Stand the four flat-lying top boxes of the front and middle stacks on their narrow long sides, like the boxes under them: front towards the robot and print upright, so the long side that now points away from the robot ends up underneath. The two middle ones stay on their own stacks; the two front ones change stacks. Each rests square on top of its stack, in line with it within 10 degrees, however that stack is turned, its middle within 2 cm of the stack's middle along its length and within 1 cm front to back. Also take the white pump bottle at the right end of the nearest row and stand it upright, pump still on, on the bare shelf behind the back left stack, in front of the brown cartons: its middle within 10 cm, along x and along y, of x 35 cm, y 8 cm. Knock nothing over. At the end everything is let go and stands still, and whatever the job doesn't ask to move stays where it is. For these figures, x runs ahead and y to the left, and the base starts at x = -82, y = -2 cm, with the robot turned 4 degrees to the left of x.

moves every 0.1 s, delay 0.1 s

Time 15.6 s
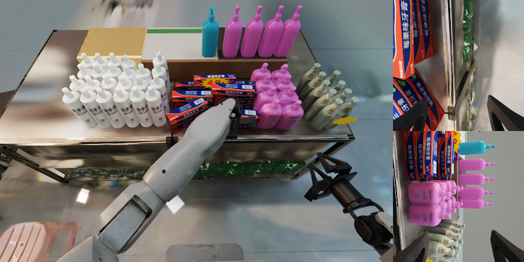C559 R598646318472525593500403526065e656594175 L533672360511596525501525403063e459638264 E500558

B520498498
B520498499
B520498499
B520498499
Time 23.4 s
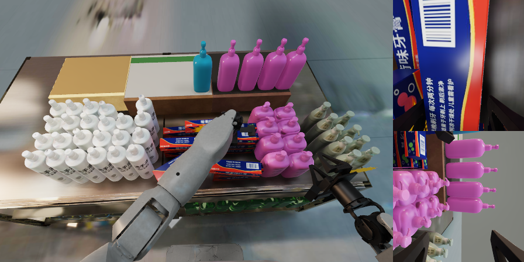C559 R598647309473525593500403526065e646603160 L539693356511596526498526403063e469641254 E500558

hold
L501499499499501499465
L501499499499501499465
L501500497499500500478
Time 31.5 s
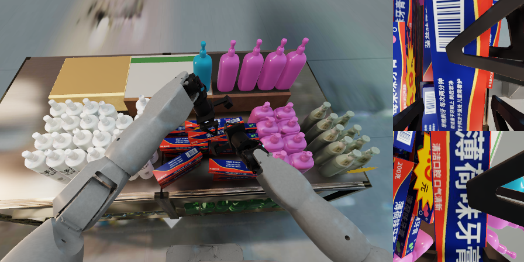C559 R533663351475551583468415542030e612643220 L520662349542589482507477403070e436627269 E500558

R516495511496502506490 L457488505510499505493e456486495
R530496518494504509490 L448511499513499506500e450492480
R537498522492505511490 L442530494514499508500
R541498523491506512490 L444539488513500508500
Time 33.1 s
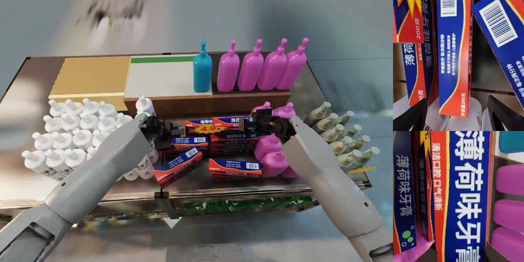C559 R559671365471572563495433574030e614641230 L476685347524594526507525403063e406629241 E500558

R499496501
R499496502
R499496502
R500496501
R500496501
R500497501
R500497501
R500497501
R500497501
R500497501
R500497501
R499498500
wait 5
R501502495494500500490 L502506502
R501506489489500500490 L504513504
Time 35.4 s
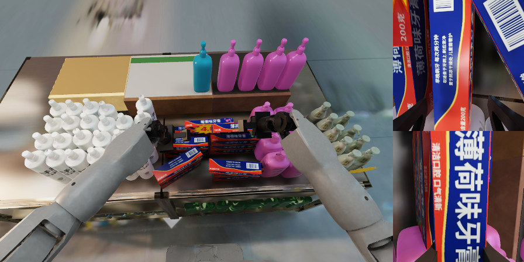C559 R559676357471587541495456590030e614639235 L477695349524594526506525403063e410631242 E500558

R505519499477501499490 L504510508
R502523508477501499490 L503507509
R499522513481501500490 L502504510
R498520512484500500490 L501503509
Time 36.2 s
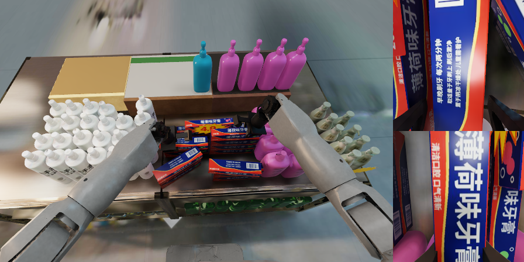C559 R559692359474597501495498600030e606635255 L478702354524594526506525404063e416633244 E500558

R506503499499500500529 L502509497
R505501499499500499529 L501507496
R505501498499500499521 L500504498
R504501497
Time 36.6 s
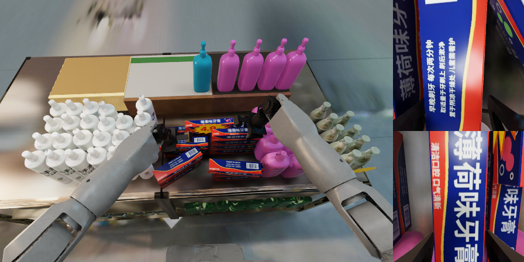C559 R559692359473596501495497600057e606634255 L479705353524594526506525403063e416634244 E500558

R507494496 L501500499500501500464
R509485496 L502499499500501500464
R510471491502500499509e526490493 L501499499500500500476
R509461487506500499509e535489486 L501499499500500500476
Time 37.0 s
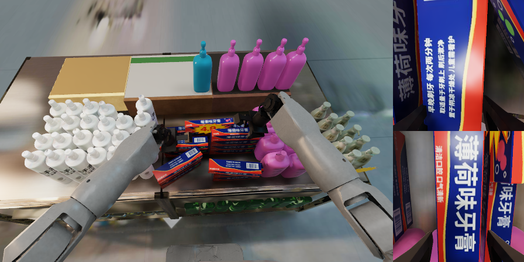C559 R559687359473596502495496600059e609634254 L479706353524593527506526404052e417634244 E500558

R503463472514498497505 L500500498499500500476
R494475461519498496500 L500500499
R492491460513497497500e522504455
R489494457512497498500e520503455 L498491499
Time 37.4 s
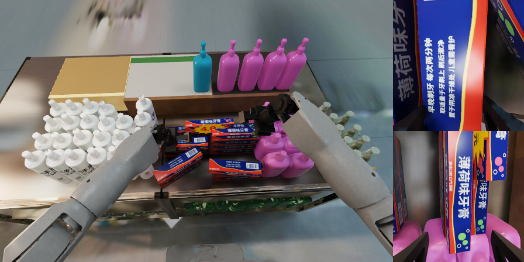C559 R557671350473593524493473596065e621633243 L479706353524593527506526404052e416634244 E500558

R495494471510499497500 L498491498
R494488468512498497500 L496485499
R497491477510499497500 L496488500
R486487467514497498500 L494470501498500498490
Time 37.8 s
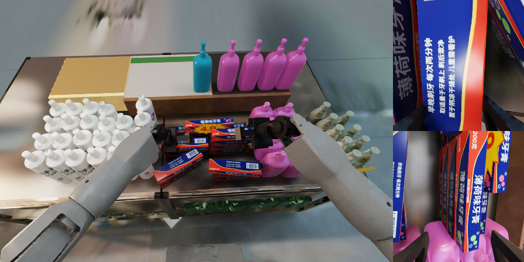C559 R553664341474587542491455589065e626634229 L478703352524594526505525403052e414633244 E500558

R479484463520498497500 L495451501495500497490
R461483467521497497500 L498436503490500495490
R449492476518496497500 L500430507488499494490
R445490494517497498500 L508435505483499492490
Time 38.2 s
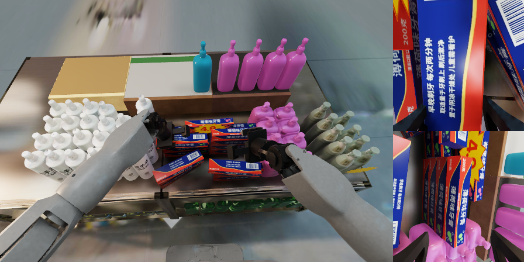C559 R539658331475572565486431571065e626636218 L477685349529595510506509401052e411628249 E500558

R444486502518498499500 L514442501478500490490
R445485505518498499500 L516454500480500491490
R445487504517498499500 L514461503485500493490
R453493502513498499500 L509477502492500496490
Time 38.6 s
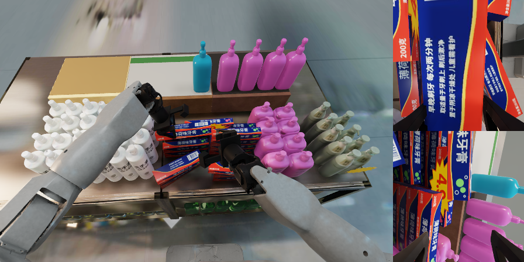C559 R517650332473551582483414548065e614642218 L481668348540590484505480402052e411622259 E500558

R462494503511499499500 L504489502498499498490e491485510
R481499502505500499500e481506498 L502496500e490488505
R496502501e491502496 L497494500
R503504500 L495491506
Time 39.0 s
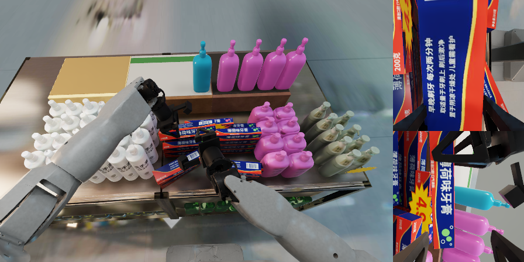C559 R506647332471541586484409538065e606645220 L484667347541589482504478403052e410620262 E500558

R502507497 L500492503
R501507497 L501493502
R501506497 L501493502
R501506497 L501493502
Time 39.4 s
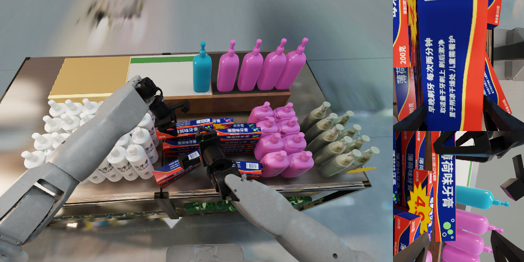C559 R507647333472541587484409538065e606646219 L482667348541590483505479402052e409619262 E500558

R501503499 L501494502
R502503499 L501493502
R502503499 L501494501
R501503499 L501495501
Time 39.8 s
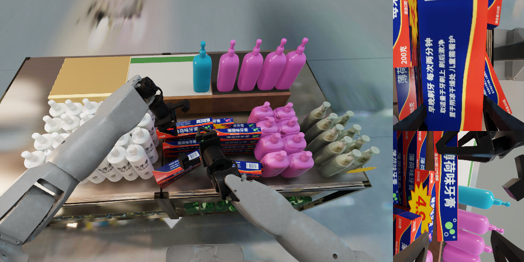C559 R507647333472542586484409538065e606646219 L482666349541590483505479402052e409619262 E500558

R501504498 L501495501
R501503498 L501495501
R501503499 L501495501
R502503499 L501495501
R501503499 L501495501
R501503498 L501496500
R501503498 L501497499
R501503499 L501498499
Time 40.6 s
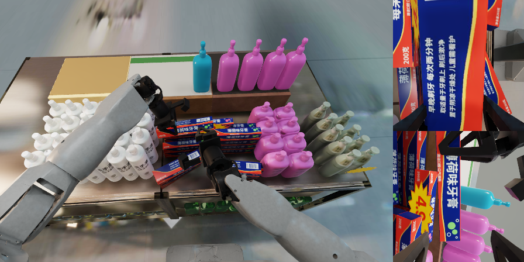C559 R507648333472542586484409539065e606646219 L483665349541589483506479402052e410619262 E500558

R502503499 L501498499
R501503499 L501498499
R501503499 L501498499
R501503499 L501498499
R501503499 L500498499
R501503499 L501498500
R501502499
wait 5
R499505508499500500500
R498510516498501500500
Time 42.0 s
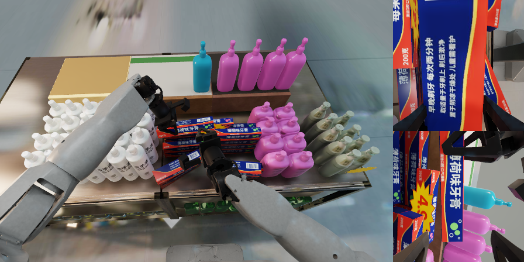C559 R507650333472543586482410539065e605646220 L483665349542589483506479402052e409619263 E500558

R495516526497501501500
R492513533497501502500 Le492490504
R491511532 Le491488505
R490508528 L496497502
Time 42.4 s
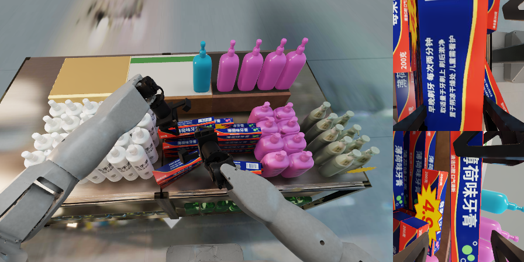C559 R506658342474547584482412544065e601647224 L485666348542589482505477403052e409618263 E500558

R491506521 L493496504
R492504517 L496498502
R496499511500500501460
R497496505500500501460 Le495493502
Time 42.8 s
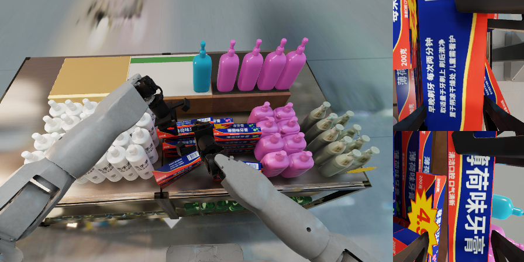C559 R504662349474547584482412544058e596647228 L483665348542589482505478403052e407616264 E500558

R498495502500500501464 Le495493502
R497496500500500501481 L498496502
R498498500499501501484 L499499502
R499499500499501501484 L500500502
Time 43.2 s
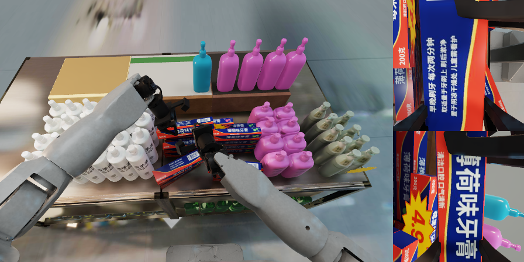C559 R503660350473546585482411542031e596647229 L483665348542589481506476403050e406615264 E500558

R499499500499501501484 L500500502
L500500502502501500522
L499500502502501500522
R498498500 L499500501501500500518
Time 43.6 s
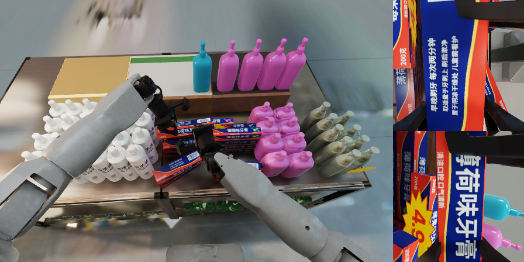C559 R504663349474549583482413545030e595647229 L483665349542589482505478403069e406615264 E500558

R497492502
R497491502 L498501500
R499493502 L498502499
R500494502 L498502499
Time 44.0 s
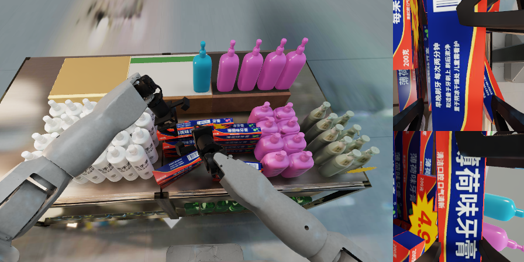C559 R503663349473548584483412545030e595647229 L483664349543589482505478403071e406614264 E500558

R500494502 L493490502
R500495501 L488478504
R500496501 L475467497502500501500
R500498501 L460464490505500501500e458473484
R496499509494500503490 L451475473507501501500e446472467
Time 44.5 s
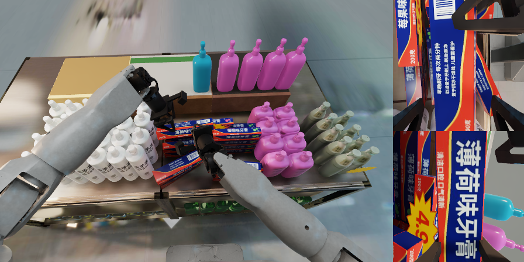C559 R503662349473547584483412544030e594647230 L478652348544588484503481402071e399610262 E500558

R492499517489500506490 L446484465509500502500
R488500527482500509490 L446489455509501502500e444474443
R485501532478501510490 L446491449508502501500e444469437
R488507521481501506490 L450491454508502502500e450467441
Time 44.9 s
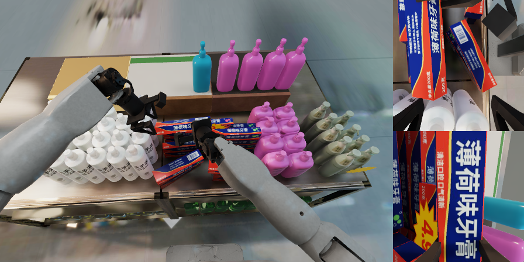C559 R500664356469562573490422562030e589647235 L465646339544590494503491400071e384603250 E500558

R492510508487500502490 L454491457507501502500e456464445
R497509499493499500490 L467496470505501502500e470473462
R499507497496499500490 L481502481e484484478
R499502498 L493505491
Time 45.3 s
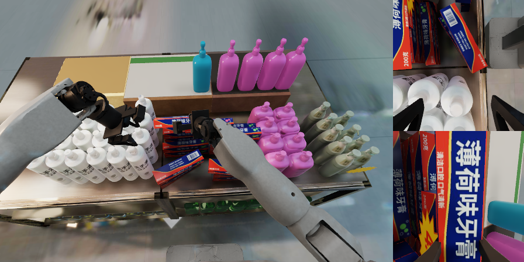C559 R498667360468571563493432573030e583646243 L450642327542591501502500400071e372594235 E500558

R498500498 L501504497
R499500498 L500502498
L499502498
L499501499
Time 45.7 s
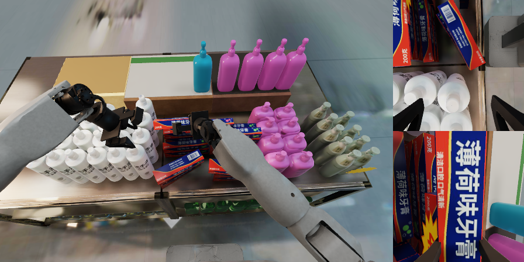C559 R498667360468571562493432573030e583646243 L451643327542591501502500400071e371593234 E500558

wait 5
R501506493495500499490
R502513486491499499490
R504522480486499499490
R505529476483500498490
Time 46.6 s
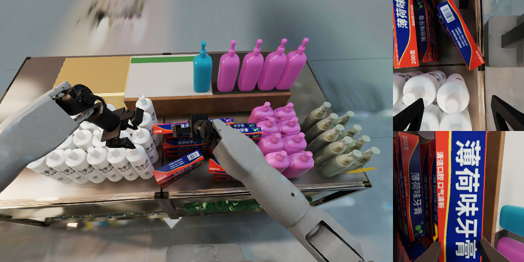C559 R498671356467577555491440579030e583646243 L451643327542591501502500400071e371593234 E500558

R506536487484500498490
R505537501487500498490
R504536510489500498490
R501531514491500499490
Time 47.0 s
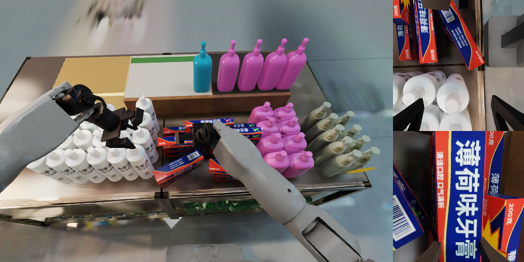C559 R501689351471589535488461591030e581645245 L451643327542591501502500400071e371593234 E500558

R499526513493500500490
R499524511493500500490
R499516508496500500490
R499508506
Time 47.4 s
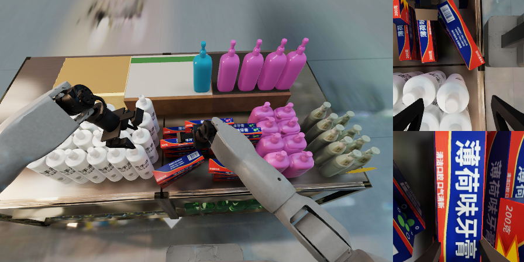C559 R501699355471592527488468594030e577644249 L451643327542591500502500400071e371593234 E500558

R499503505
R500503503
R501501502500500500515
R501500502500501500515
